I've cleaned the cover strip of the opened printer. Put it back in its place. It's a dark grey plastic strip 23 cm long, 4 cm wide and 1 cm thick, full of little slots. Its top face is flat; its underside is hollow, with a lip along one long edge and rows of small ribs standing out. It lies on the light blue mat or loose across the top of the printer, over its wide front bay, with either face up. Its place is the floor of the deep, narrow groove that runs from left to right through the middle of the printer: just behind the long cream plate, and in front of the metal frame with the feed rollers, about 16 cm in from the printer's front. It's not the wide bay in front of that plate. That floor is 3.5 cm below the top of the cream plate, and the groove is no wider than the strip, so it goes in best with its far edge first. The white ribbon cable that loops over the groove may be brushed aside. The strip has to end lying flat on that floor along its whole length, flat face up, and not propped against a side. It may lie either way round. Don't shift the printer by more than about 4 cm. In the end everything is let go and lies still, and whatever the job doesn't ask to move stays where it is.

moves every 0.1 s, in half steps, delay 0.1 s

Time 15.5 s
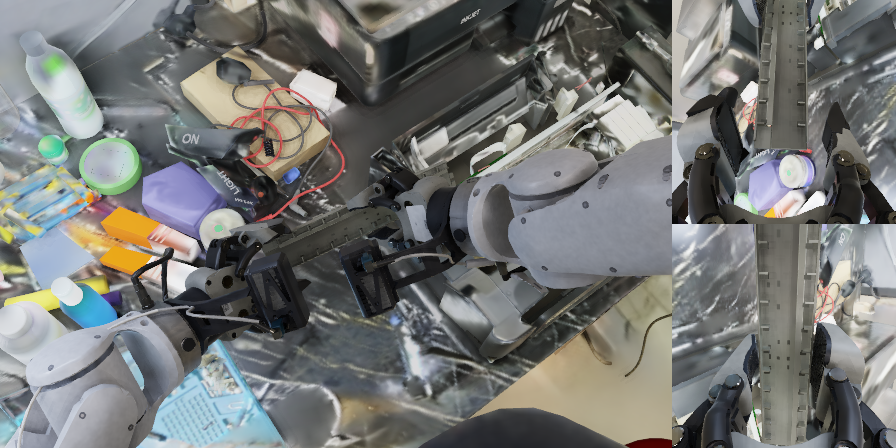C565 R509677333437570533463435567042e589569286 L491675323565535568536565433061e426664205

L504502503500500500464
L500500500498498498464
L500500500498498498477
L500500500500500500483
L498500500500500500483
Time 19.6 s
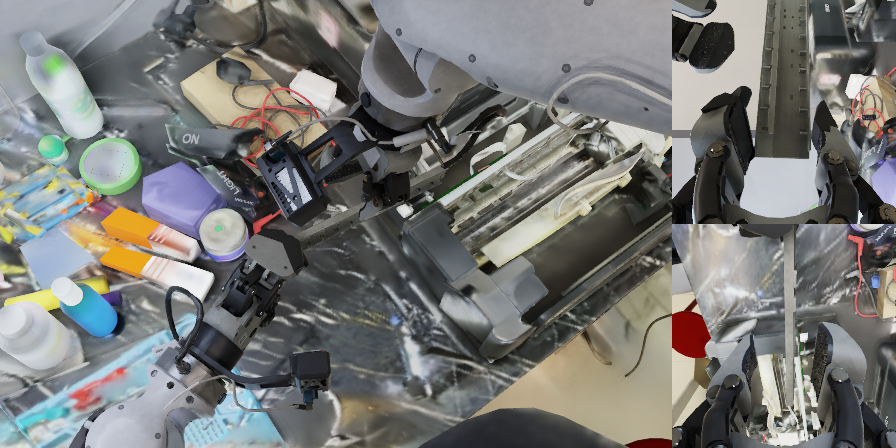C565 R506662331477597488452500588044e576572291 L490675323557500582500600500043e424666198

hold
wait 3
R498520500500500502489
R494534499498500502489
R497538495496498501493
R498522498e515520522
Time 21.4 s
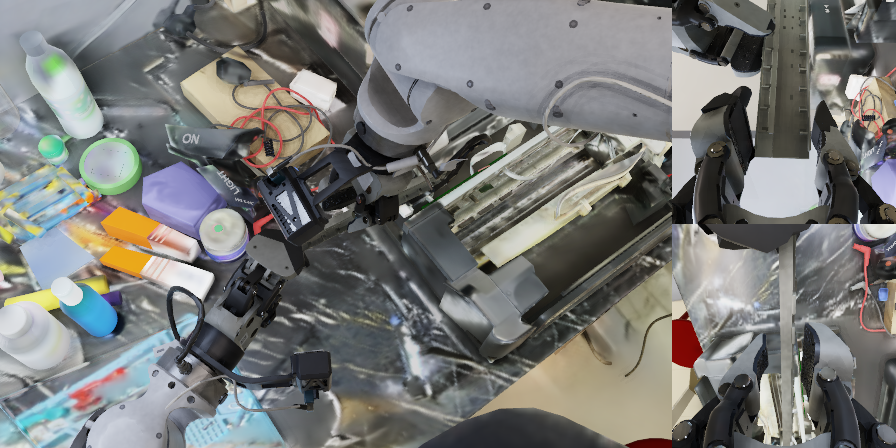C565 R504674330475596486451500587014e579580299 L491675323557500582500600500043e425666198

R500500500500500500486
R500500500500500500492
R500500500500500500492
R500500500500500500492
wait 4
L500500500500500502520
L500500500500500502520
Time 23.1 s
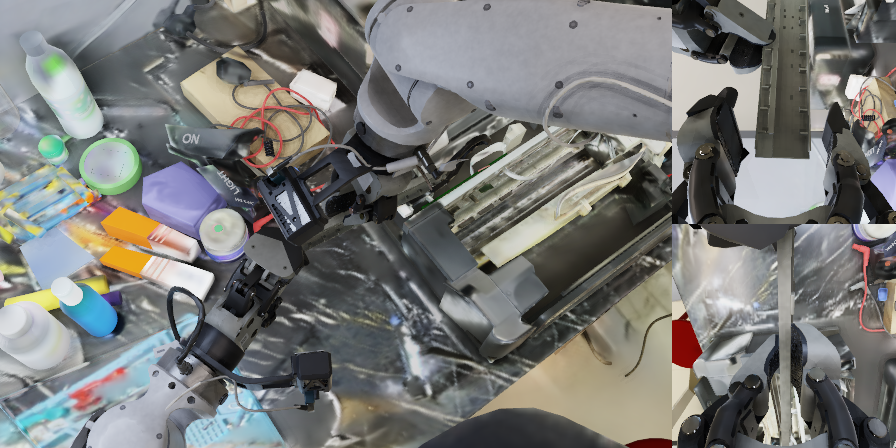C565 R506675331474596488451498587008e582581299 L490675322558500582500600500061e424666196

R568522516509498505493 L436498468
R541510508 L460498480
R541510510503502505493 L462498480
R556516516509500507493 L454496471
R568522518509500507493 L436498466
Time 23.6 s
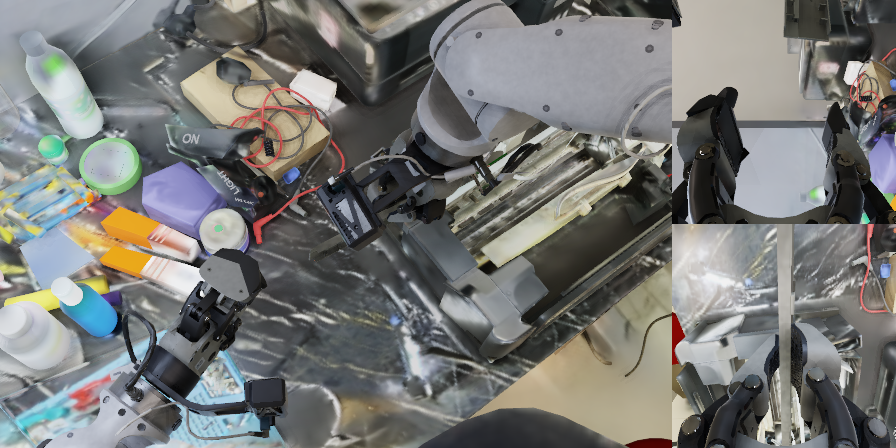C565 R520680335471596495449489586008e597584299 L477675315558500582500600499061e419662188

R539512508503500505493 L460498480
R539512510505500507493 L462498480
R554516516509498507493 L452498471
R566522516509500507493 L434500466
R539512508505500505493 L460500480
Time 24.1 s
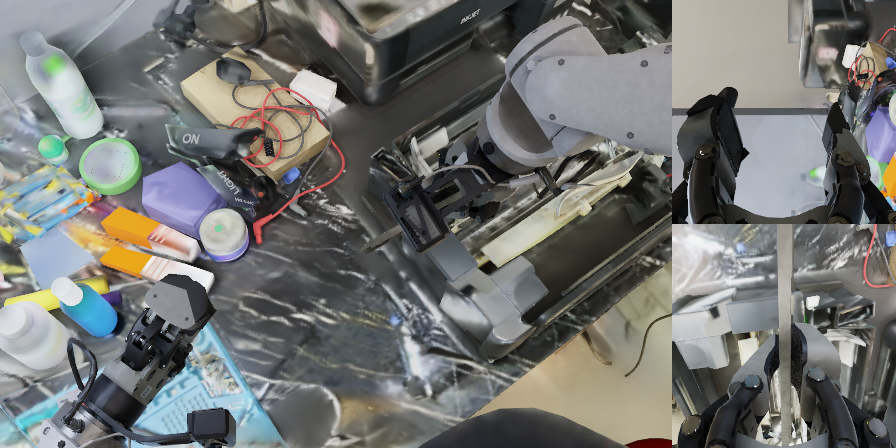C565 R534684339467595502448480583008e613592297 L464674308558500582500600500061e416658181

R537512507503500507493e541518482 L484500496
R554516516509498505493e552526475
R568522518509500505493
R537510507505500507493
R535510509505500507493
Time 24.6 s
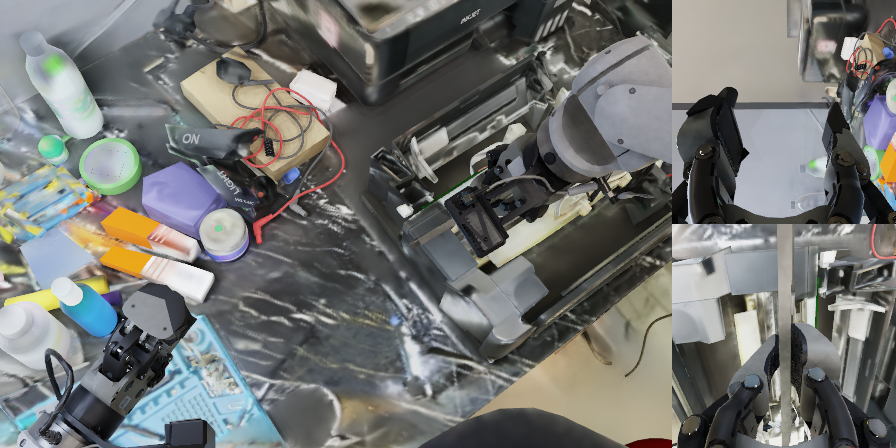C565 R546688342464593507448474582008e626599291 L462674307557501582500600499061e415657178

R552516516509498507493e535510469
R562522517509500507493e528494464
R545510513506502501493
R543508512508500503493
R556514518511498506493
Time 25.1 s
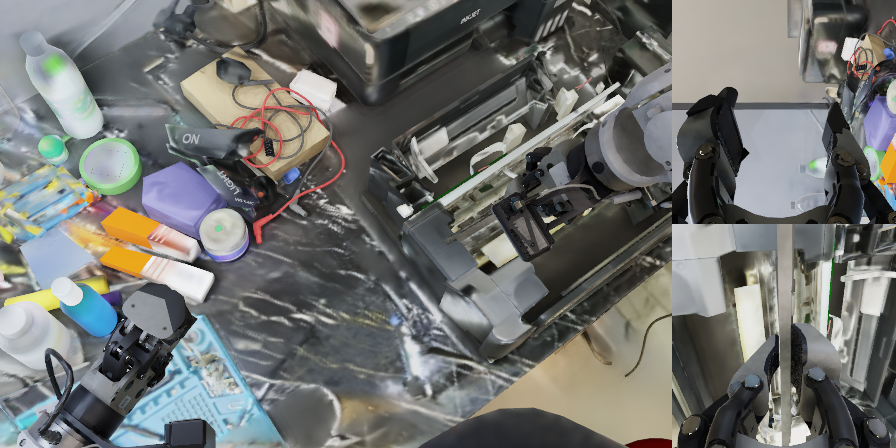C565 R558692345459590513448465578008e633601285 L462674307557500582500600499061e415657178

R570520520509500505493e504472474
R546510515506502503493e496474487
R546524517506502499493
R545538525510498503493
R540534518506500503493
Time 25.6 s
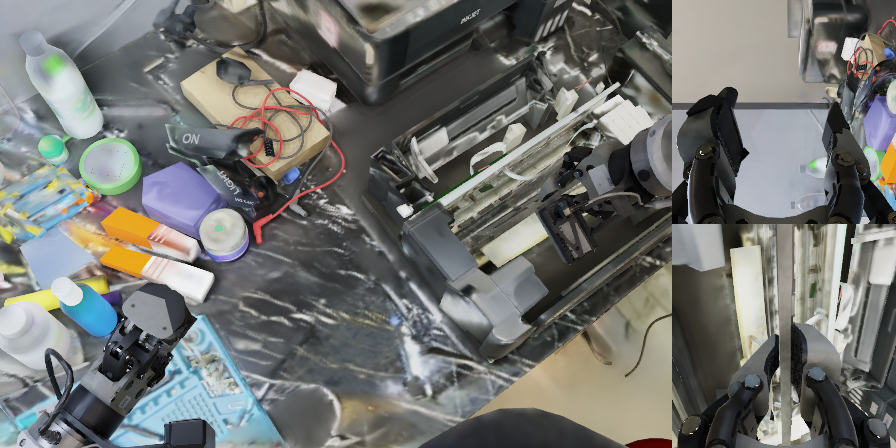C565 R571698350455587519448457574008e634600282 L462674307557500582500600499061e415657178

R512540516
R493548521
R487552518
R491530509
R493524507
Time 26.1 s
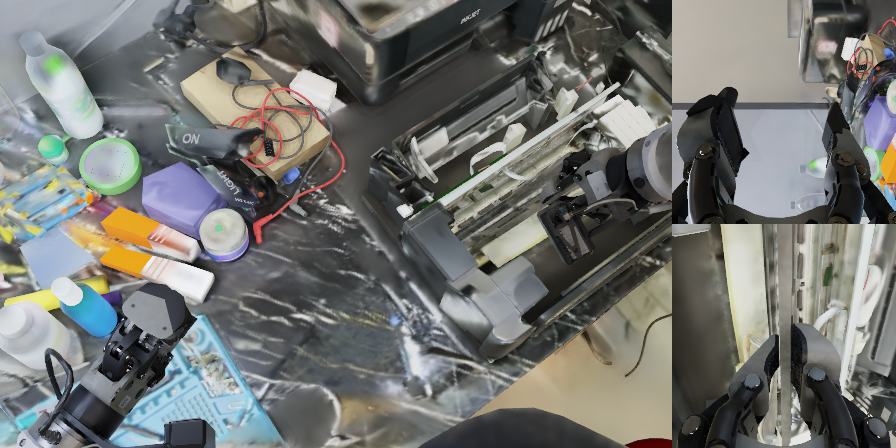C565 R571708354455587520449456574008e636609286 L462674307557500582500600499061e415657178

R494524511
R493526509
R493522507
R495518505
R497514506
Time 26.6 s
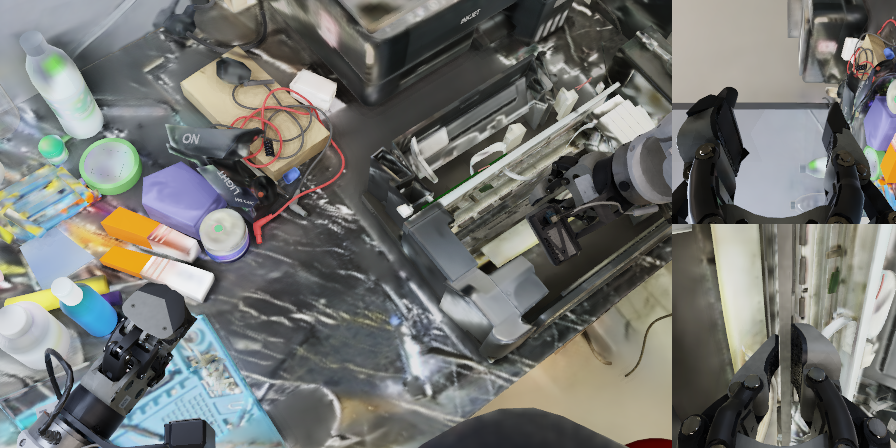C565 R570713356455587520449456574008e636617287 L462674307557500582500600499061e415657178

R497514506
R497514508
R497514506
R497508504
R500504502
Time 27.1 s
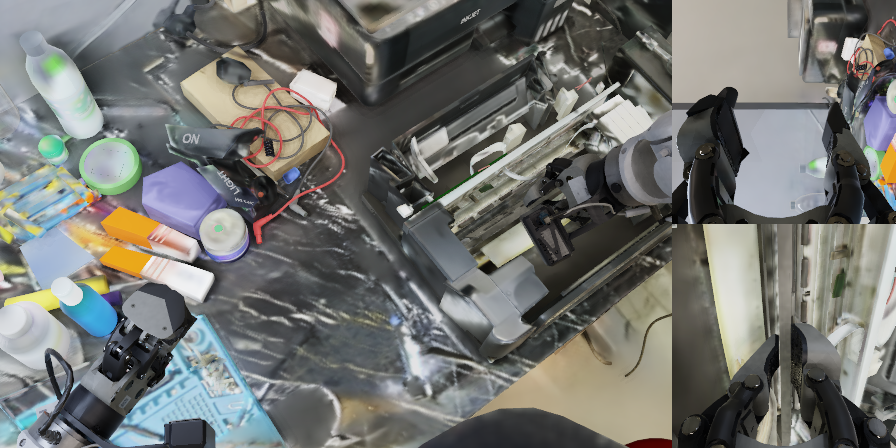C565 R569716357454587520449456574008e637622288 L462674307557500582500600499061e415657178

hold
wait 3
R499506504
R497510506
R495512505
R495510505
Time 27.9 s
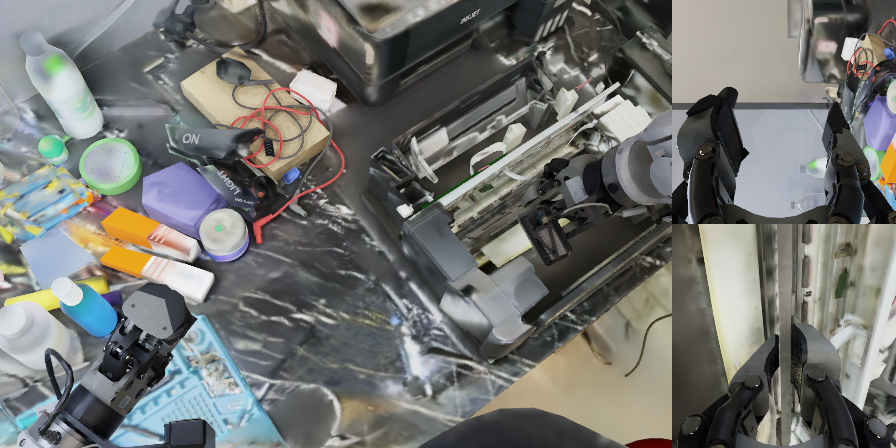C565 R569718358455587520449456574008e637625288 L462674307557500582500600499061e415657178

R495510505
R495510505
R495512507
R495510507
R493508507
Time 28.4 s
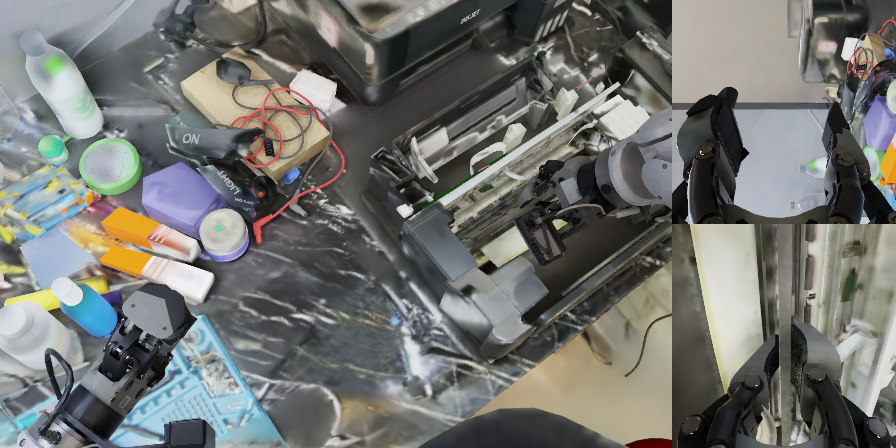C565 R568721359455587520449457574008e637632287 L462674307557500582500600499061e415657178

R495508507
R493508507
R493506507
R493504507
R493504509
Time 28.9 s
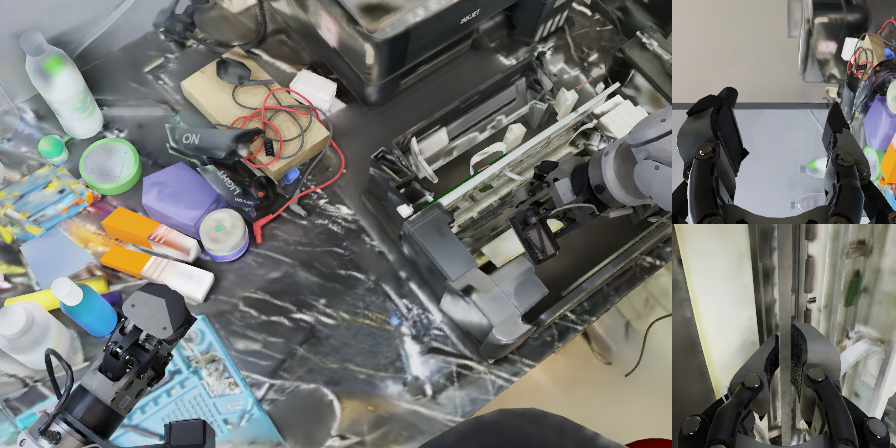C565 R567724360455587520449457574008e636638287 L462674307557500582500600499061e415657178

R490506511
R490504511
R491504509
R493504509
R493504507
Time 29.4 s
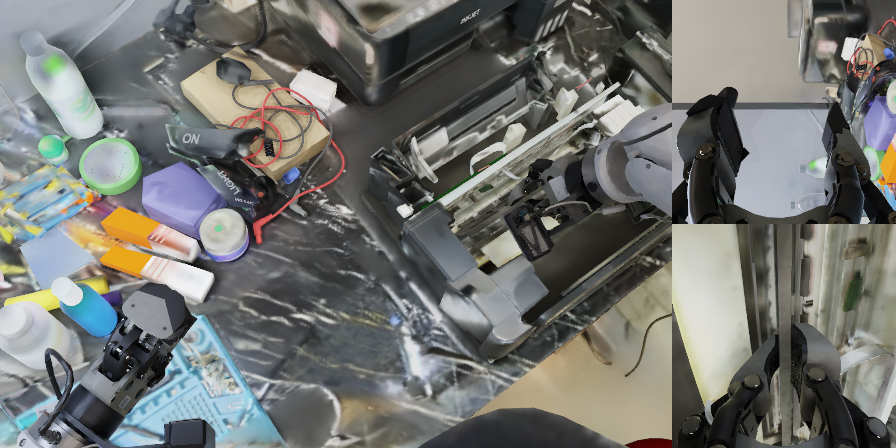C565 R566726362455587520449457574008e635643287 L462674307557500582500600499061e415657178

R493504507
R493504507e495498505
R500500500500500500493
hold
hold
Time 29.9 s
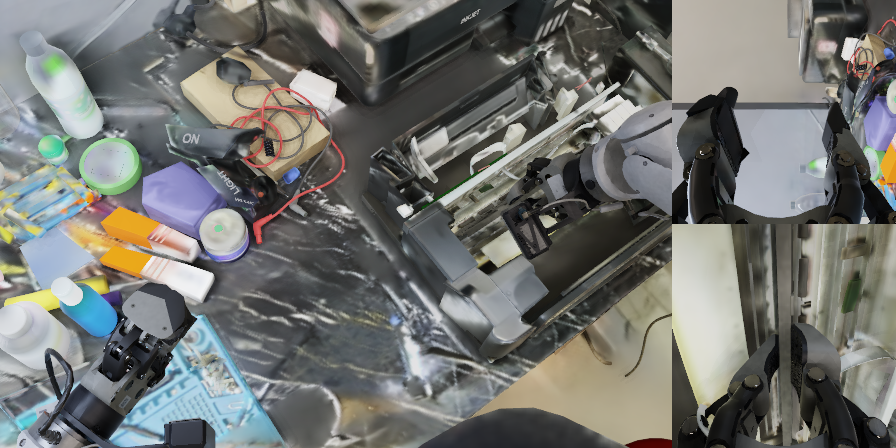C565 R566726362455587519448458574008e635643288 L462674307557500582500600499061e415657178

hold
hold
R498502500500500500514
R498502500500500500510
R498500500500500500507
hold
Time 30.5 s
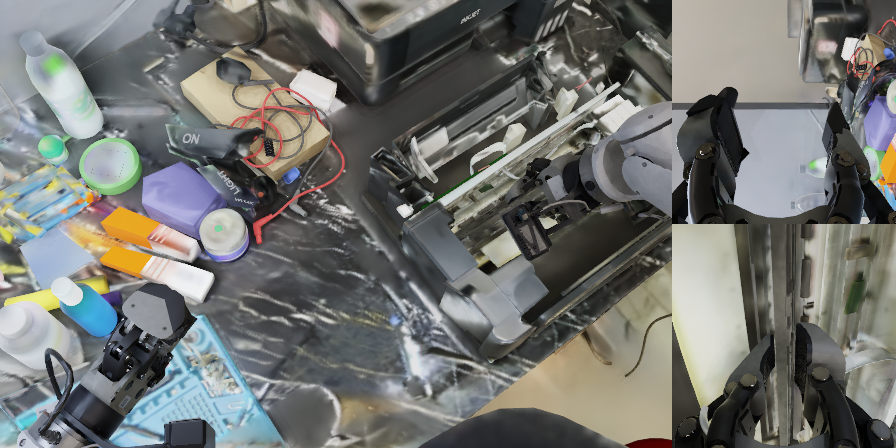C565 R566726362456588519448458575015e635643288 L462674307557500582500600499061e415657178

hold
hold
R500494500
R502488498
R505480495
R507478493
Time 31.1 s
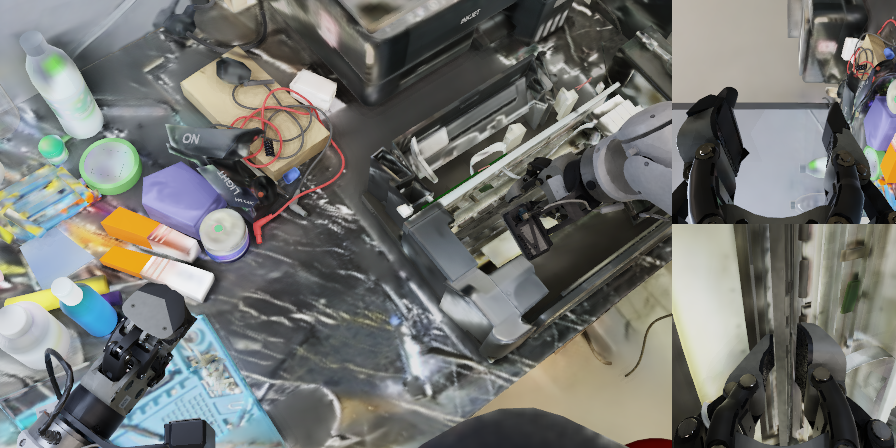C565 R566724362455587519449458575016e635639288 L462674307557500582500600499061e415657178

R512466488
R515456482
R523442479500498498508
R528434474499498496508
R530434472501500494525
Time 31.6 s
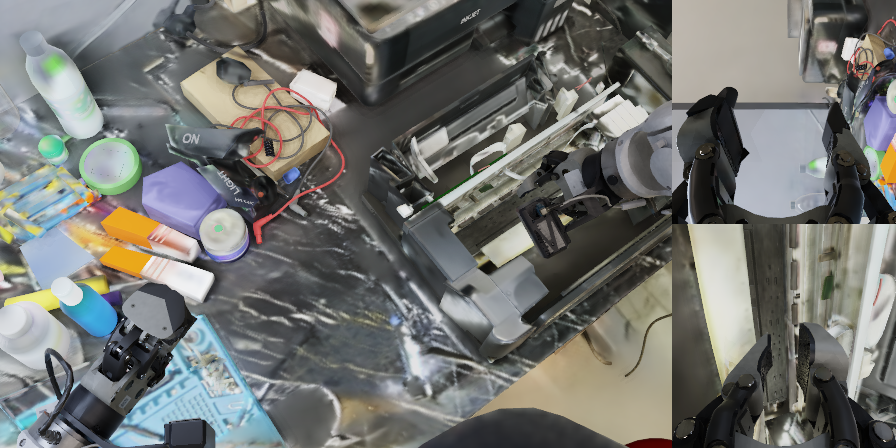C565 R569712357454587518449457575023e637623287 L462674307557500582500600499061e415657178

R526434473501500496521
R519460483501498496513
R510484497
hold
hold
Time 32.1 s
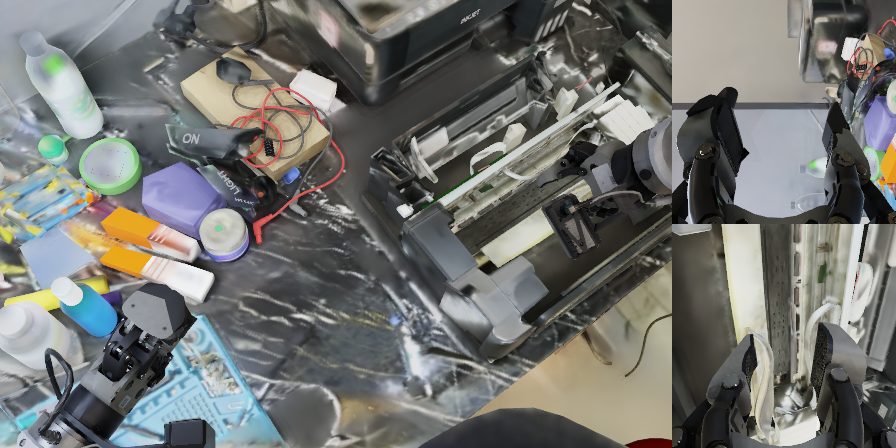C565 R572704354455587519448458574044e636608284 L462674307557500582500600499061e415657178

hold
hold
hold
hold
hold
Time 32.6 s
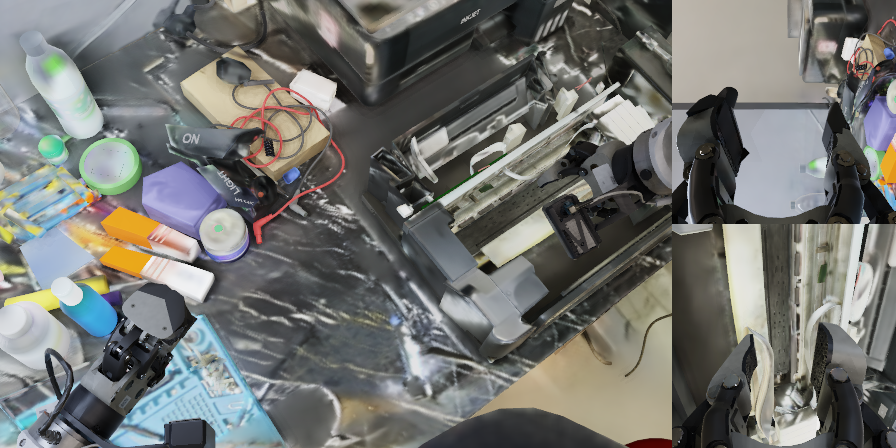C565 R572703354455588519448458574044e636607284 L462674307557500582500600499061e415657178

hold
hold
hold
hold
hold
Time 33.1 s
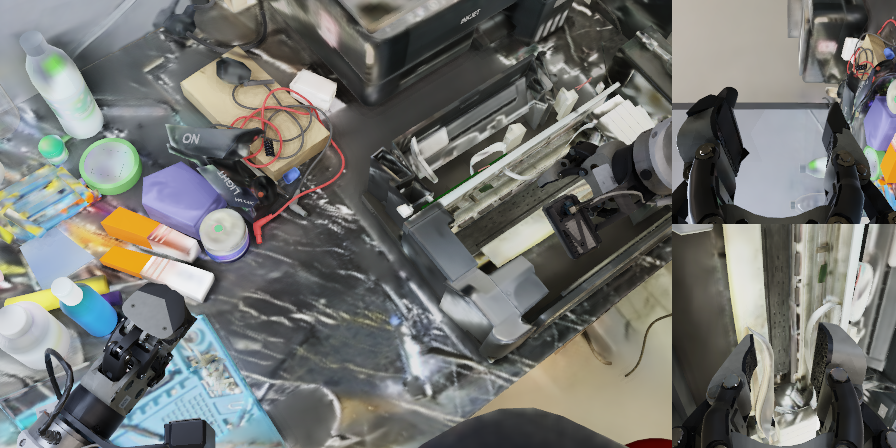C565 R572703354455588519448458574044e636607284 L462674307557500582500600499061e415657178

hold
hold
hold
hold
hold
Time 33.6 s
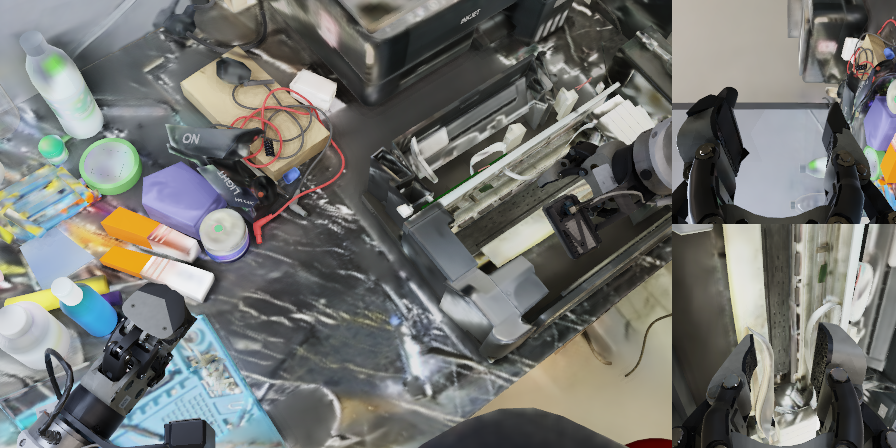C565 R572703354455588519448458574044e636607284 L462674307557500582500600499061e415657178

done
